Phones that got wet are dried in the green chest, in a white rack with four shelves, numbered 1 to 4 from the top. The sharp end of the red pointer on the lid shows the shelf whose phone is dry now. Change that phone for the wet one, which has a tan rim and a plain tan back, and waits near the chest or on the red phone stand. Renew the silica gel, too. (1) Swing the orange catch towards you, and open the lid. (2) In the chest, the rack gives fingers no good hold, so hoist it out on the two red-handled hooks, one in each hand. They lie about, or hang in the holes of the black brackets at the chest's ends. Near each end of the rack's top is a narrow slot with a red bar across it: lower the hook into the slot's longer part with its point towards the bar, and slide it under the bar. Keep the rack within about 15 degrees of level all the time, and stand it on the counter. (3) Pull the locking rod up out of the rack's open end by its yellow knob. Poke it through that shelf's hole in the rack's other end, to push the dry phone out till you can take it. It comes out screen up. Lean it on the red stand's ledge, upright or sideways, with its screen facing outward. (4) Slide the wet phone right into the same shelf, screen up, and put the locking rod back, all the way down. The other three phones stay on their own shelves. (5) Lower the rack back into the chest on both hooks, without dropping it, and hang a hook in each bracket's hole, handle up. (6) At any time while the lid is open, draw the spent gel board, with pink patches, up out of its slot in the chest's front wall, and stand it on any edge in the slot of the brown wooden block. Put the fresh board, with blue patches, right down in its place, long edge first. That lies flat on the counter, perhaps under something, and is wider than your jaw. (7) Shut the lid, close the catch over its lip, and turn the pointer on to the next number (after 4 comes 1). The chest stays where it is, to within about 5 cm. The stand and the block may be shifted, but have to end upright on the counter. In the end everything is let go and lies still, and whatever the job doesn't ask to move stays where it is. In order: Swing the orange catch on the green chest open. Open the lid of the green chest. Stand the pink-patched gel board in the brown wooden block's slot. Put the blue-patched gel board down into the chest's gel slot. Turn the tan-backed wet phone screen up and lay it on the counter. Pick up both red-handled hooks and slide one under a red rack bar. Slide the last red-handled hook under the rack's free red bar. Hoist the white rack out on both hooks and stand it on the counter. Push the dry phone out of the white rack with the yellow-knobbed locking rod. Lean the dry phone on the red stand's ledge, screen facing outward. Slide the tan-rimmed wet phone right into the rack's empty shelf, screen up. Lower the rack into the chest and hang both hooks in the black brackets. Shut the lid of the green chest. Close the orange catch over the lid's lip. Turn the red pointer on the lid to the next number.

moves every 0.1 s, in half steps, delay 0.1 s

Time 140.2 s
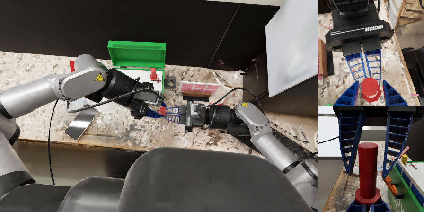C575 R502685292401507509509499600005e595644233 L506676291569569478471499404025e404615270

L504500499500500498483
L502500500498500500483
L502500500498500500483
hold
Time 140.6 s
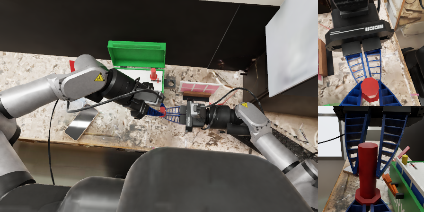C575 R502685292401508509509499600005e595644233 L506676291569569478471499404019e404615270

hold
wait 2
R500500500500500500526
R500500500500500500526
R500500500500500500519
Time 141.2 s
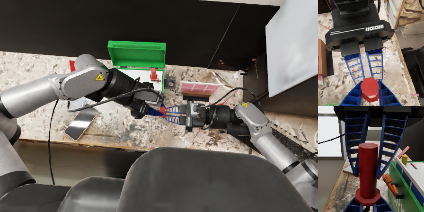C575 R502685292401508509509499600019e595644233 L506676291569569478471498404019e404615270

hold
hold
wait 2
R505498505500502498500 L490496501
R511496509499504496500 L478492503
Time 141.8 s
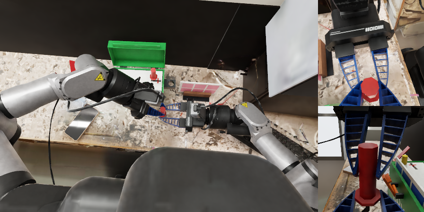C575 R502685292401508509509499600029e595643233 L506676291569568477470498404019e404615270

R515496510499506496500 L468492504
R515498510499508496500 L468492504
R515498510499508496500 L468492504
R517496508499506496500 L470492504
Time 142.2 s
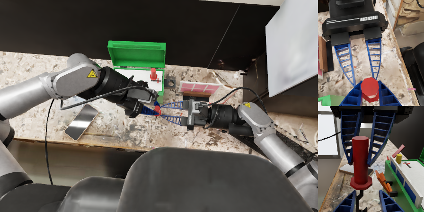C575 R504684294401510513513499599029e598642232 L501674291570568477470498405019e401613268

R515496508499506496500 L474494503
R509498511499508496500 L474494505502498498490
R504496514499508496500 L471492510501496494490
R500496514499508496500 L469492512501494492490
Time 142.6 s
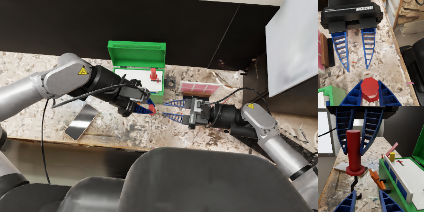C575 R506683296402512518518499598029e600641230 L496672292571567478471500404019e398612266

R500496516499510496500 L469494512499492494490
R500496514499510496500 L471494512499492494490
R501496510499506496500 L477494509501494496490
R501496510499506496500 L478494513501490490490
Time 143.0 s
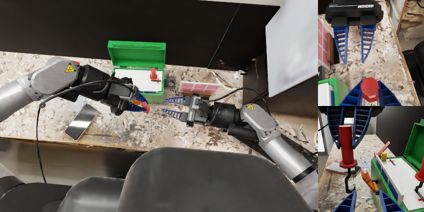C575 R506682299404515524524499597029e602640229 L491671294575563481475501403019e394611261

R500498514499510496500 L478492517502488484490
R498496514499510496500 L474496520500484484490
R497498510499508496500 L477496521499482480490
R498496512500508498500 L479496523501478476490
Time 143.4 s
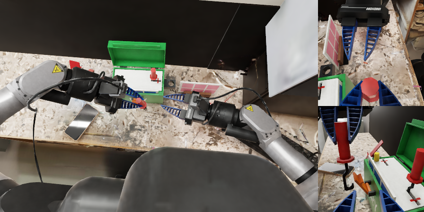C575 R505680302406517529530498596029e603639229 L487669298583554489483505402019e391612255

R499498508500506498500 L484500516500484484490
R501500508500508498500 L486500514498484486490
R500498512498510498500 L485496522499478480490
R499498508498506498500 L486500516498482486490
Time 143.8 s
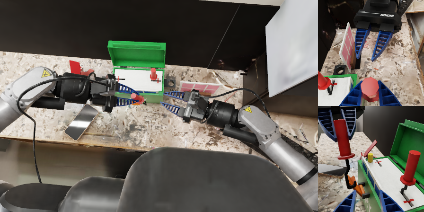C575 R505679305408518535535498594029e603639228 L484667302591542500497507400019e389616249

R499498508500506498500 L486500516498482488490
R500498514500508498500 L485494522498476484490
R499498508500506498500 L486500514496480486490
R499498508500506498500 L486498514496480488490e499522464
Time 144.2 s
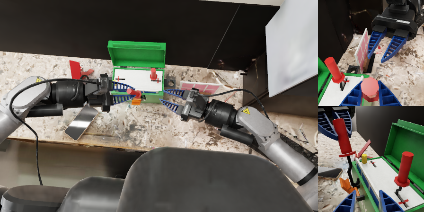C575 R504679307410519539540498592029e604638228 L481667306594533513512505401019e388619242

R498496512500510498500 L485494522496474488490
R499496510500508498500 L488498516497480490490
R497496508500506498500 L488498514497480492490
R500496514500508498500 L483496522495474491490
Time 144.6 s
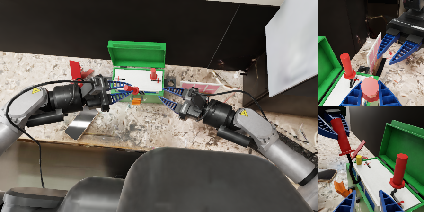C575 R504678309413520544545498589029e604638228 L479666310593526527527502404019e387623235

R497496510500506500500 L486496514495480493490
R499498510500508500500 L486496514493478495490
R498496514500510498500 L484494520493472495490
R497496508500506498500 L488498514494480497490
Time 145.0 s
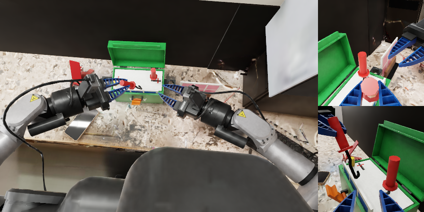C575 R504677312415520549550498587029e605637229 L475665314588523542544497410019e387624230

R497496508500506500500 L488498514492480499490
R500496514498510500500 L484494520492474501490
R497496508500508500500 L487496512494480501490
R497496508500506500500 L487496512492480501490
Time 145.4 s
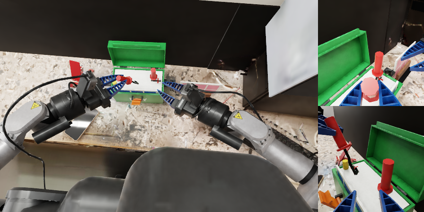C575 R503676314418521554555498584029e605637230 L473665318580525555558492419019e386622227

R498498512500510500500 L482496518488474504490
R497496510500508500500 L489498511490482503490
R495496507500506500500 L493500509491484505490
R498496512498508500500 L488498516489478508490
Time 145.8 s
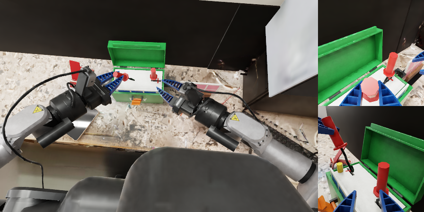C575 R503675317421521558559498580029e605636231 L469664321570530565571488430019e384617228

R499496508498506500500 L493496511491484507490
R499496508500506500500 L495500511491484509490
R499498510500508500500 L494502515489480509490
R497498508500506500500 L497498510491484509490
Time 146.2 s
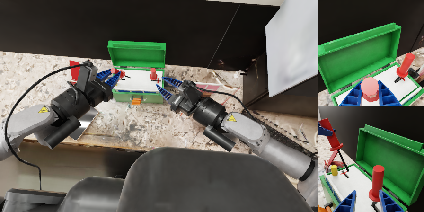C575 R502674319425521562563499577029e604636233 L467665325557539572581487443019e382609234

R497496506500504502500 L499500510491486509490
R499496508498506502500 L500504512489486509490
R501498510498508500500e499496510 L502504512491488509490e509486541
R499498506 L501500510495492509490
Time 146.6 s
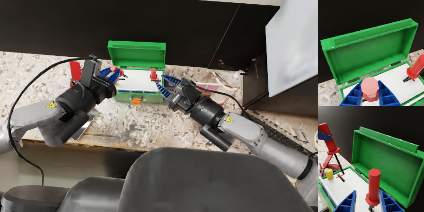C575 R502674321427520565567500574029e604636234 L466666327546549575588488454019e383605242

R499498504500504500500 L503500508495492509490
R501498506 L501502506493492507490
R499500504500504502500 L507502505493494505490
R499500504 L503502508495494507490
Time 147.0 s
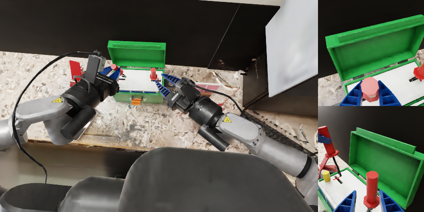C575 R501673322429520567568500573029e604636236 L465667328538555574591492460019e385605248

R503500506498504500500e501496508 L505502505497494504490
R505500507e502492512 L503502506497494504490
L503502504496496503490
R500500502500504500500 L504500503496496503490
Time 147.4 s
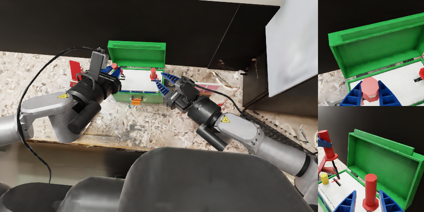C575 R501673322430520568570501572029e603636236 L465668329532559574593494465019e387606251

R501500504 L501502504497494506490
R498500502 L503502506497494506490
R501500504500504500500 L505502505495494505490
R501500506 L503502506495494505490
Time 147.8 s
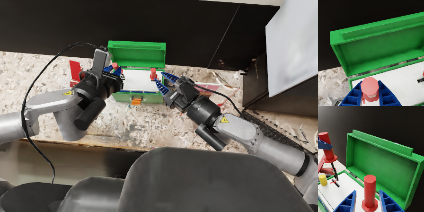C575 R501672323431520570571501570029e603636237 L465669330526563573595496469019e389608254

R499498504 L503502508497494504490
R499498504500502500500 L503504508495494505490
L503502504
L501498504
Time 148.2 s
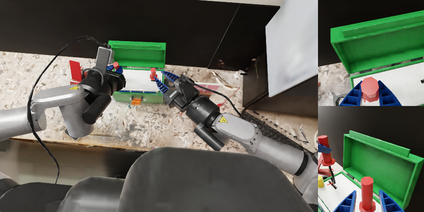C575 R501672324432520571573501569029e602636237 L465670331521566572596498473019e391610258

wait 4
L500502500
L498506500500500502490
L498508498501498504490
L498508498
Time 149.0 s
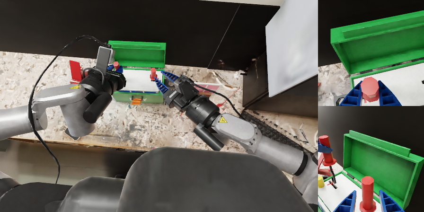C575 R501672324433520571573501569029e602636237 L465671331520567572596499474019e392610258

L500508498
L500508498500498502490
L499510496
L502508498
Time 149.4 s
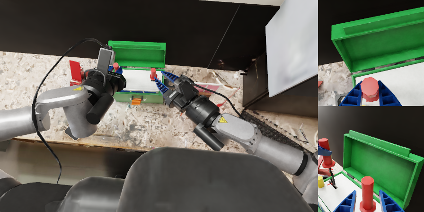C575 R501672324433520571573501569029e602636237 L465672331518567572597501475019e392612258

L500508500
L500508500
L500508500
L500508498
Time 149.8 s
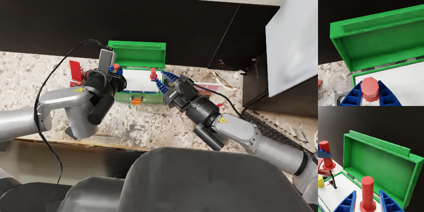C575 R501672324433520571573501569029e602636237 L465674331518567572597501475019e393613258

L501510496
L501510496
L501510496
L502510498
